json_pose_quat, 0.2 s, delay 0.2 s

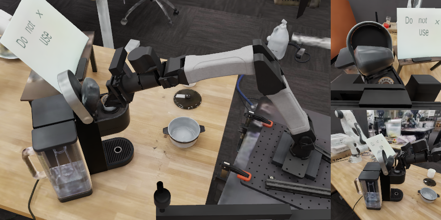R 585 232 298, 85 33 -41, 37 -93 1, 39. Camera 79 785 1050, 33 -59 -74, -87 -48 0
{"arm": {"position": [0.585, 0.232, 0.298], "rotation": [0.099, -0.825, -0.160, -0.532], "gripper": 0.039}}

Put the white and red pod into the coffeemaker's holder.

{"arm": {"position": [0.585, 0.232, 0.289], "rotation": [0.100, -0.831, -0.160, -0.524], "gripper": 0.027}}
